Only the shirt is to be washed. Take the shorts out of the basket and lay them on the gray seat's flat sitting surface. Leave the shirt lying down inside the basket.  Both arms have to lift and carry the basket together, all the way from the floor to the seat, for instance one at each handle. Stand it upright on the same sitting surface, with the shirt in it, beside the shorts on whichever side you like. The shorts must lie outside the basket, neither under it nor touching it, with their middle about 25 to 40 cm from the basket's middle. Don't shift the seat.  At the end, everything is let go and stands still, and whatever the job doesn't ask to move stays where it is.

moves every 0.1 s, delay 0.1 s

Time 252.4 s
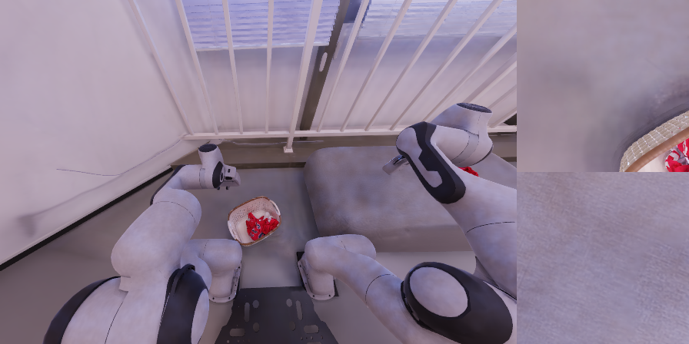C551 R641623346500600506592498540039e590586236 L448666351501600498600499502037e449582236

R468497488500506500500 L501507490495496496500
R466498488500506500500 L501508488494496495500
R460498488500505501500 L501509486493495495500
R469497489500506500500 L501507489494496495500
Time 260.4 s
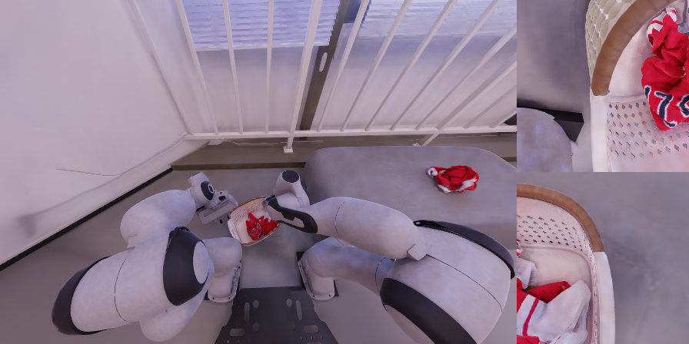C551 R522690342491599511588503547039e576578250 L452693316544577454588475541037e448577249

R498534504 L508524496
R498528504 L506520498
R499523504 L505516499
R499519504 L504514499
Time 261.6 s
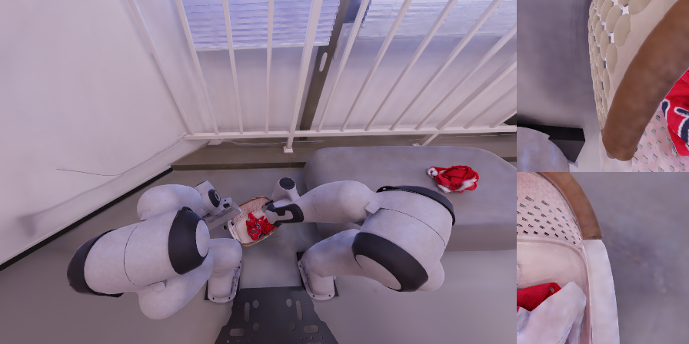C551 R522704343491599509589503546039e568575268 L455705313544577453588475541037e446575259

R500505503 L502502502
R501505502 L502502502
R501504501 L502502502
R501502500 L501502501
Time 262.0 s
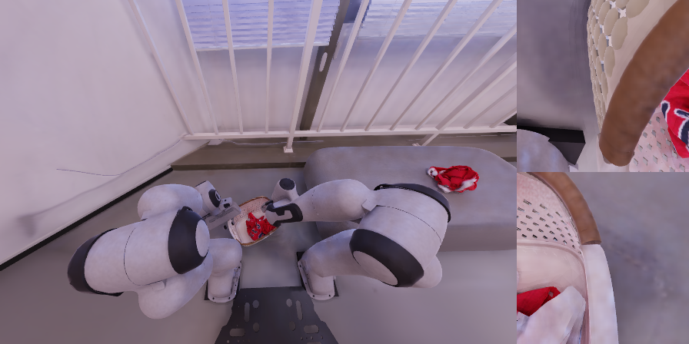C551 R521705343491599510589503546039e568575269 L455705314543577453588475541037e446575259

hold
hold
hold
hold
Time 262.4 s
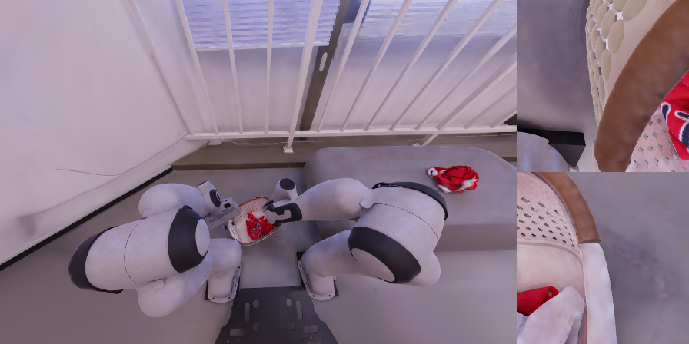C551 R521706344491599510588503547039e567575270 L456706314542577453588476540037e446575260

hold
R501499500501500500469 L500499500500500500472
R501499500501500500469 L500499500500500500472
R501499499501500500484 L500499500500500500485
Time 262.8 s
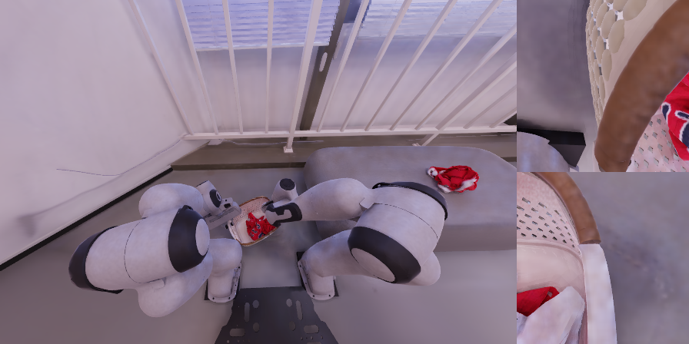C551 R521706344490599511588503547017e567575270 L456706314543577453588476540017e446575260

R500500500 L500500500
hold
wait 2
R500497500500500500489 L500497500500500500491
R500493500500500500489 L500493500500500500491
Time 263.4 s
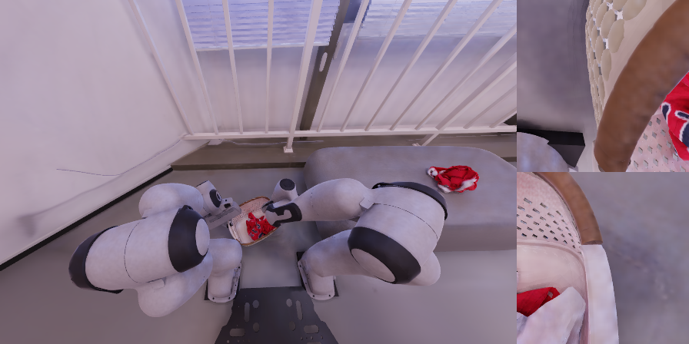C551 R521706344490599511588503547010e567575270 L456706314543577453588476540010e446575260

R500484501500500500489 L500484501500500500491
R501475502 L501474502
R502461506 L503461506
R503450510 L504450509
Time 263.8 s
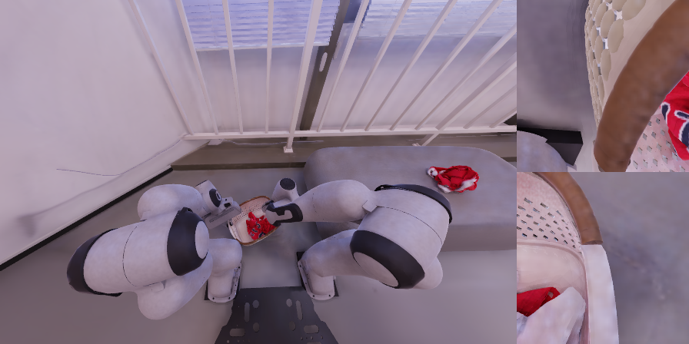C551 R522704344491599511588503547010e568575267 L456704314543577453588475540010e446575258

R504442516 L505442514
R505438519 L505438518
R506441520 L506440518500500503491
R506445518 L506444519499499504491
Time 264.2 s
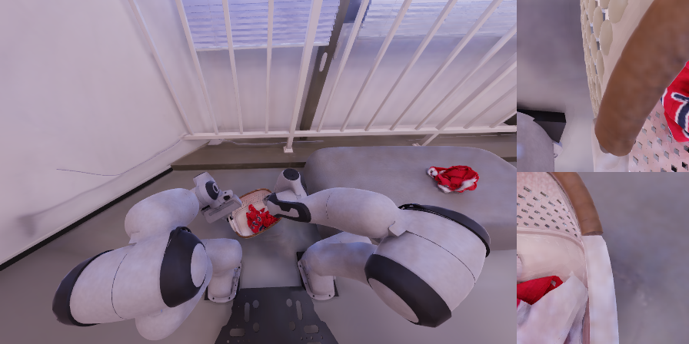C551 R524690349489599512589504546010e573576256 L458691319545576453588473539010e447577249

R504462511 L504459513499499503491
R503477505498498498490 L503474506498499503491
R502488500498498498490 L502485501498499503491
R502494498498498498490 L502490499498499502491
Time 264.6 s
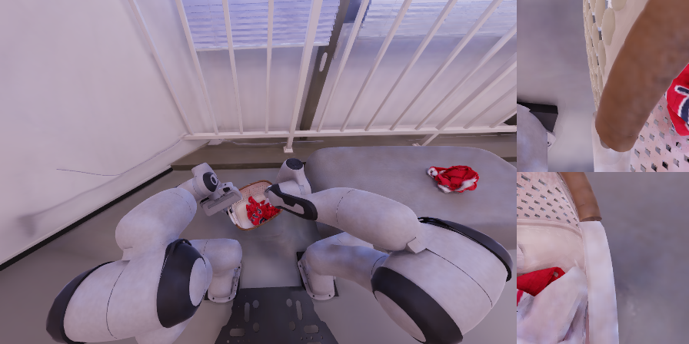C551 R524680353489599513589504546010e575578251 L459681323544577454588473539010e447578244

R502494498498498498490 L501491499498499503491
R502494498498498498490 L501491499498499502491
R501494499498498498490 L501492500498499502491
R500495499 L500493501
